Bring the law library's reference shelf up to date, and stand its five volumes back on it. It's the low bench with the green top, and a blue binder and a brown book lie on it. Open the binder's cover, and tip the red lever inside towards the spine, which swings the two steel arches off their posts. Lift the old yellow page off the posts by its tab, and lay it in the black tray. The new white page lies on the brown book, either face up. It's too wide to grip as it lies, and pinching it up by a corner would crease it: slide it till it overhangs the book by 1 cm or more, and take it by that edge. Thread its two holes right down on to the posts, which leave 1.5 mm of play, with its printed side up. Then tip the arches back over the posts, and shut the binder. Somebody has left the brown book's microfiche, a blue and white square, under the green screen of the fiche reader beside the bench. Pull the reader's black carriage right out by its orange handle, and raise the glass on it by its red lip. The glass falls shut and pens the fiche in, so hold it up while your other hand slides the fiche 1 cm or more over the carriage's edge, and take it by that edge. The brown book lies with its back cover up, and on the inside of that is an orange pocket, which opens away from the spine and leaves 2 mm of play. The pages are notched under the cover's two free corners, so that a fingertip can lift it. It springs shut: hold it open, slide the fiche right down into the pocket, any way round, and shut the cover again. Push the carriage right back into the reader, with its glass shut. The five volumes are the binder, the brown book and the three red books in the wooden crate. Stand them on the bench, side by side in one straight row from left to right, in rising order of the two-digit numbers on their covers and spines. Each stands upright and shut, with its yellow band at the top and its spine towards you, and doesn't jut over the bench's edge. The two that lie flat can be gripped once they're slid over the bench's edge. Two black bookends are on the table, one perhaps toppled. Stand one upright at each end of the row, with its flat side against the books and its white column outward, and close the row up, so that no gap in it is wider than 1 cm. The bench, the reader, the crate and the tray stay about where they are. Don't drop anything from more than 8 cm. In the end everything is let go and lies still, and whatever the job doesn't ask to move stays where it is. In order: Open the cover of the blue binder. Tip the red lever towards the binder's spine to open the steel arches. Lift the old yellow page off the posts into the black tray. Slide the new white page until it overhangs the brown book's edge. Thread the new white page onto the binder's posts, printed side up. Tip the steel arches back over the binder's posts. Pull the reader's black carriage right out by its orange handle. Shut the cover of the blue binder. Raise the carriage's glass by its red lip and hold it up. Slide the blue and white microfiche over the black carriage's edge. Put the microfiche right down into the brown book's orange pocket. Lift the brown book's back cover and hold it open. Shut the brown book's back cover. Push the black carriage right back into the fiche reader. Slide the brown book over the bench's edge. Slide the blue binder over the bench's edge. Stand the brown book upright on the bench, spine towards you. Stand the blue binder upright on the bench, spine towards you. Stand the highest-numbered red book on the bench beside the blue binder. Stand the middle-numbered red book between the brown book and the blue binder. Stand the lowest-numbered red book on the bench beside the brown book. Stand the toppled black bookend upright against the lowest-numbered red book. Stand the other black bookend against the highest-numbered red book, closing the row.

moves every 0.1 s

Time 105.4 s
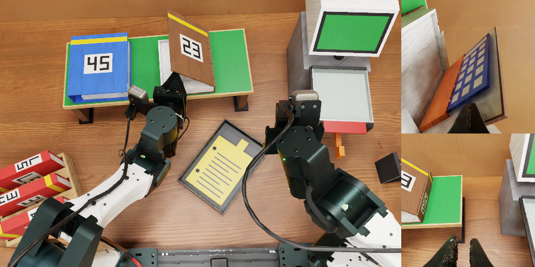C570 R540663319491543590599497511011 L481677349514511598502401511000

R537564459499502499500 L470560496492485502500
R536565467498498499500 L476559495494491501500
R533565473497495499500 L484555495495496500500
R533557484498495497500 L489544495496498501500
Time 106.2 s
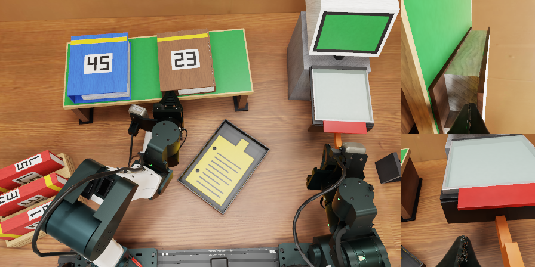C570 R570690310504537593600499496000 L476695348506514599501401514000

R503554530491495495500 L480499471499489501500
R497542539491494496500 L471495460502478503514
R498525541494495497500 L466492457505469505507
R499511542497496497500 L486500469507465506516
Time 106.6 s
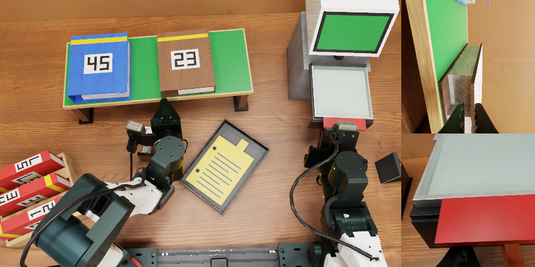C570 R571698324503540592600497498000 L473692338489509599501400509010

R500503544499497498500 L507504481509463506511
R500499546500497498500 L520506496508469503518
R500500546500498498500 L518504503508475501511
R500499546 L496502507504481502505
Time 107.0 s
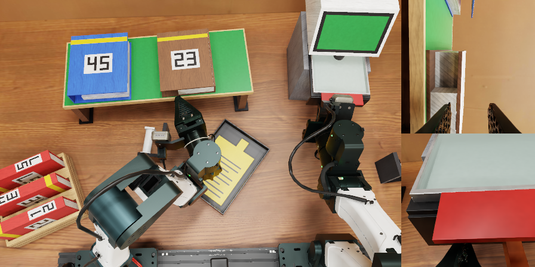C570 R571699340503542591600497499000 L483690338465496593496400494030

R500498546 L480508511498486505500
R501498541 L481509506496492506500
R500499536 L485509504496495505500
R500499526 L493510501496497504500
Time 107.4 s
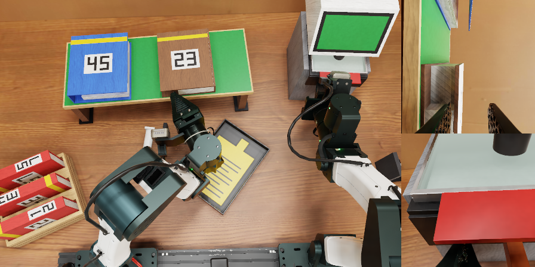C570 R572699353503542591600497499000 L480690340458495591499400494030

R499499519 L494509500497498504500
R499499510 L494509500497498503500
R499499506 L494509500497498503500
R499499503 L495508500497498503500
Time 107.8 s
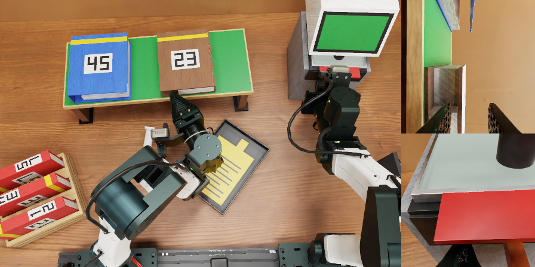C570 R572699356502542591600497499000 L480691340457496590500400495030

R499499503 L496506500
R499499503 L497504500
R499499503 L498502500
R499499503
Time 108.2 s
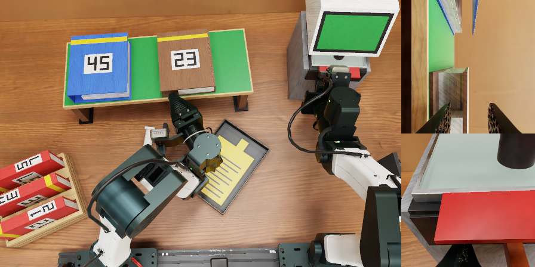C570 R572699356502542591600496499000 L479692340456496590501400496030

R499500503
R499499502
hold
hold
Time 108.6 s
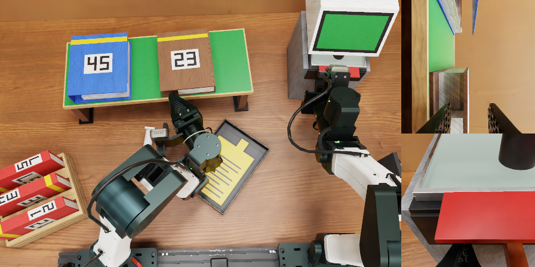C570 R572699357502542591600495500000 L479692340456496590501400496030

hold
hold
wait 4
R496497483500502499500 L499501506500501500500
R492495466500503498500 L498501513500503500500
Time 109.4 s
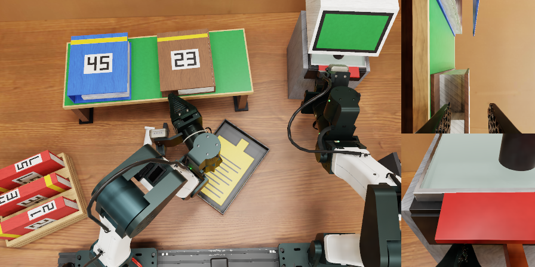C570 R571697356502541591600495500000 L478693341455496589502400497030

R487496451 L493501519500502500500
R484506441497501500500 L491498523501501499500
R491513455495502501500 L495496521
R497511470496502502500 L499494517503501498500
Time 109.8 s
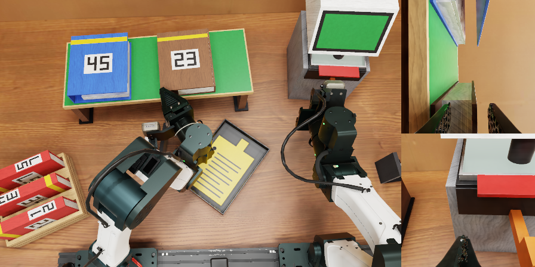C570 R566693345501539592600493502000 L473694345453497588503400499030

R500512482497502502500 L504494512503502498500
R501517484496502502500 L506494508502502498500
R500520485495502501500 L507493507503503498500
R500519485495502501500 L507493506503503498500
